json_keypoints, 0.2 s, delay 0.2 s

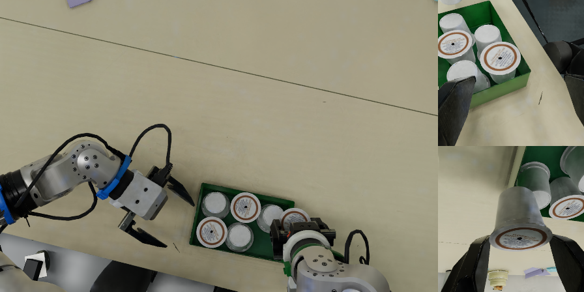R 226 -127 112, 45 16 -88, -34 94 0, 51. L 173 51 86, -23 -82 -52, -96 27 1, 74. Camera 133 -35 846, 23 7 -97, 31 -95 0
{"right": {"points": [172.4, -146.8, 217.2, 238.3, -160.6, 111.7, 214.1, -94.1, 111.7]}, "left": {"points": [200.8, 149.5, 148.8, 127.7, 63.8, 86.2, 217.9, 38.6, 85.5]}}

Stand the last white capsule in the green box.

{"right": {"points": [152.6, -143.7, 223.2, 217.3, -138.3, 118.0, 186.9, -86.9, 118.9]}, "left": {"points": [200.8, 161.6, 150.0, 127.9, 74.9, 88.4, 219.3, 50.1, 87.8]}}
